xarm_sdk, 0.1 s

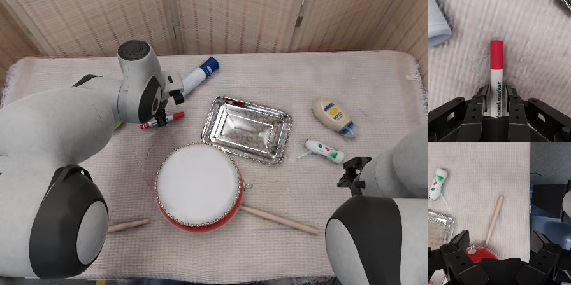R 330 -241 298, -2 1 -100, -100 -1 2, 85. L 651 187 23, 0 0 -100, -94 -35 0, 22. Camera 225 -9 871, 38 3 -92, 3 -100 -2
right.set_servo_cartesian([330.1, -240.6, 298.0, 179.0, 0.8, -89.3])
right.set_gripper_position(850)
left.set_servo_cartesian([651.3, 187.2, 22.6, 179.8, 0.0, -69.8])
left.set_gripper_position(225)

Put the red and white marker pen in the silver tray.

left.set_servo_cartesian([651.3, 187.3, 23.1, 179.8, 0.1, -69.8])
left.set_gripper_position(0)
